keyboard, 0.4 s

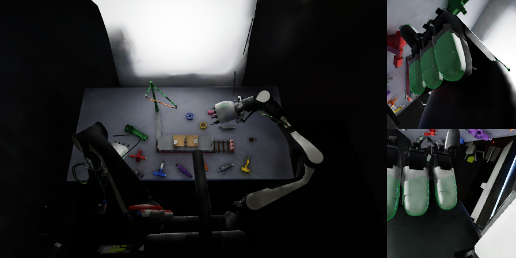R 175 982 551, 6 98 -21, 99 -4 9, 92, tips 24 128 69, 29 8 81, 15 70 -3, 30 67 -19, 44 66 -31. L -338 1147 402, -1 100 5, 19 -4 98, 48, tips 6 -112 87, 5 -39 90, 16 -80 19, 36 -79 13, 54 -79 7. Camera 1203, 2 89 46, 100 -2 0

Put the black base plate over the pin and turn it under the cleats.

R> x2 L> a35 f12 s12 k2 q8 l1 z11 thumb 0 -2 0 index 0 1 0
